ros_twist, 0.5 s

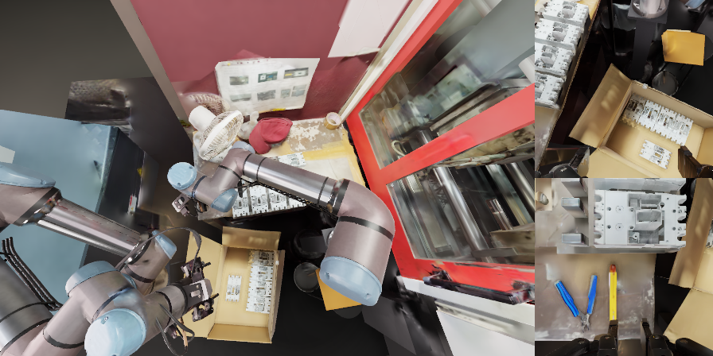R 288 153 151, 0 -1 -100, -100 1 0, 25. L -8 131 292, 6 -35 -93, -98 -18 0, 88. Camera 76 -3 974, 31 -14 -94, -17 -98 8

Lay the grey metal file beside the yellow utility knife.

right_twist: {linear: {x: 0.151, y: -0.287, z: 0.017}, angular: {x: -0.05, y: -0.01, z: -0.38}}
right_gripper: {position: 0.024}
left_twist: {linear: {x: 0.000, y: 0.000, z: 0.000}, angular: {x: 0.00, y: 0.00, z: 0.00}}
left_gripper: {position: 0.088}
